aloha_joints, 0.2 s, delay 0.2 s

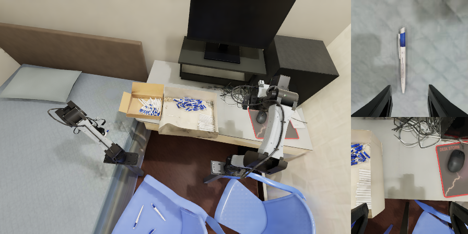R joints -13 76 98 -84 -6 -10, 271 -380 568, 47 -1 -88, -3 -100 -1, 98. L joints 58 136 60 -10 10 66, 210 606 99, 18 -3 -98, -15 -99 1, 44. Camera -194 -7 1210, 48 3 -87, 10 -100 2
[1.006, 2.378, 1.047, -0.173, 0.172, 1.148, 0.45, -0.235, 1.334, 1.718, -1.472, -0.100, -0.179, 1.00]

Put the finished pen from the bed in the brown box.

[1.019, 2.452, 1.065, -0.132, 0.163, 1.182, 0.45, -0.235, 1.334, 1.718, -1.472, -0.100, -0.179, 1.00]
